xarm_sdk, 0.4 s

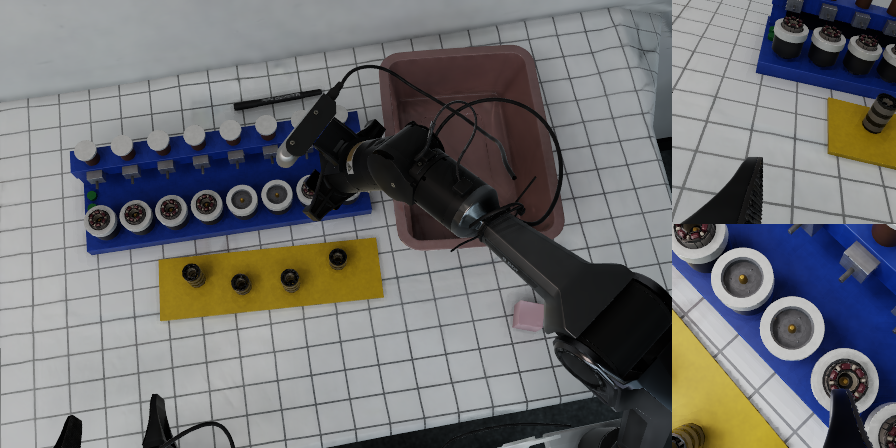R 424 -8 137, 36 35 -86, 69 -72 0, 34. L 172 288 144, 93 -8 -37, 0 -98 21, 100. Camera 99 40 953, 29 -6 -95, -21 -98 0
right.set_servo_cartesian([424.4, -8.3, 137.4, -179.8, -30.6, 43.9])
right.set_gripper_position(288)
left.set_servo_cartesian([171.9, 287.9, 144.3, 150.8, -64.9, 27.0])
left.set_gripper_position(850)

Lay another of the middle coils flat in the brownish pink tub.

right.set_servo_cartesian([429.7, 118.8, 137.4, -180.1, -33.5, 46.9])
right.set_gripper_position(328)
left.set_servo_cartesian([171.9, 287.9, 144.4, 150.8, -64.9, 27.1])
